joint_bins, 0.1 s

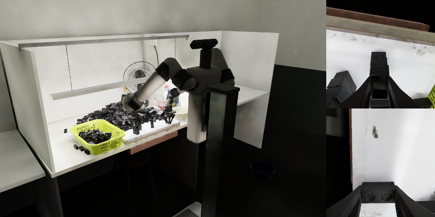R joints -52 33 -77 -81 -8 32 -52, 450 -153 15, 1 0 -100, 99 13 1, 41. L joints -32 32 -37 -83 -58 -53 -75, 458 142 48, 0 1 -100, -17 99 1, 21. Camera -848 990 753, 72 -60 -34, -64 -77 0

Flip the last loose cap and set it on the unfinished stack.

128 128 128 128 128 128 128 102 129 129 128 127 129 130 127 107
